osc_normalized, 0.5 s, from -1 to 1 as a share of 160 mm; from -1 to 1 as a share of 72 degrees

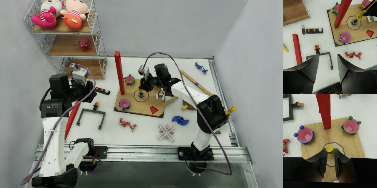R 372 18 154, 31 82 -49, 94 -34 2, 16. L 238 269 289, 76 -33 -56, -35 -93 8, 45. Camera -160 31 953, 51 -2 -86, 1 -100 3

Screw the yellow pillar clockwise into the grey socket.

[-0.008, -0.001, -0.018, -0.002, 0.002, 0.004, 1.00, 0.004, 0.000, -0.012, -0.001, 0.002, -0.007, -0.05]
